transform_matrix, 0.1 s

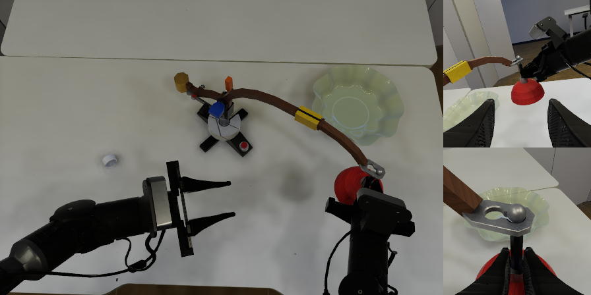R 326 -269 196, 91 -21 -36, -23 -97 -1, 8. L 255 -8 282, 29 -96 -8, -94 -26 -24, 39. Camera 106 -16 863, 38 3 -93, 9 -100 0
right matrix: 0.350 -0.225 0.909 0.326 -0.087 -0.974 -0.208 -0.269 0.933 -0.006 -0.361 0.196; gripper: 0.008
left matrix: -0.205 -0.936 0.286 0.255 -0.140 -0.261 -0.955 -0.008 0.969 -0.236 -0.077 0.282; gripper: 0.039

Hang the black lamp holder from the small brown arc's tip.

right matrix: 0.355 -0.237 0.904 0.326 -0.088 -0.971 -0.221 -0.273 0.931 -0.001 -0.366 0.187; gripper: 0.000
left matrix: -0.205 -0.936 0.285 0.255 -0.139 -0.260 -0.956 -0.008 0.969 -0.236 -0.077 0.282; gripper: 0.040
